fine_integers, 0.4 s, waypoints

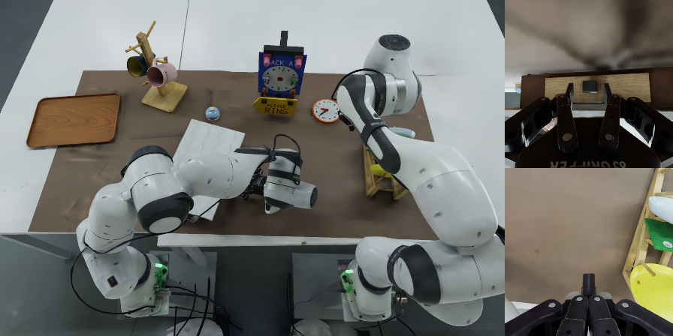R 405 -311 297, 0 0 -100, 12 -99 0, 1. L 328 75 39, 39 77 -50, -88 47 2, 45. Camera -168 -4 1145, 44 1 -90, 2 -100 0
40526,-31076,29652,-31339,-1962,2,54,32758,7465,3909,-11117,18635,6635,4517

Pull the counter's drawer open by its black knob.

40526,-31076,29652,-31355,-1980,-19,0,33073,8377,3601,-11187,18538,6505,4544
